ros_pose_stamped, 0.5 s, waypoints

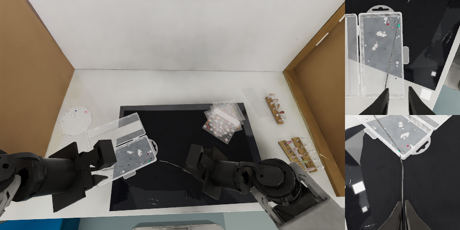R 372 14 58, 25 65 -71, 93 -37 -1, 5. L 356 222 106, 16 -39 -91, -93 -36 0, 23. Camera 297 84 508, 46 -7 -88, -3 -100 6
right_pose: {position: {x: 0.3717, y: 0.0141, z: 0.0576}, orientation: {x: -0.767, y: -0.518, z: -0.310, w: 0.217}}
right_gripper: {position: 0.0054}
left_pose: {position: {x: 0.3562, y: 0.2219, z: 0.1058}, orientation: {x: 0.805, y: -0.553, z: 0.179, w: 0.120}}
left_gripper: {position: 0.0226}

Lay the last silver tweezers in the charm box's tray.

right_pose: {position: {x: 0.4012, y: 0.1401, z: 0.0626}, orientation: {x: -0.678, y: -0.627, z: -0.281, w: 0.261}}
right_gripper: {position: 0.0000}
left_pose: {position: {x: 0.2557, y: 0.2502, z: 0.1338}, orientation: {x: 0.846, y: -0.415, z: 0.300, w: 0.149}}
left_gripper: {position: 0.0446}
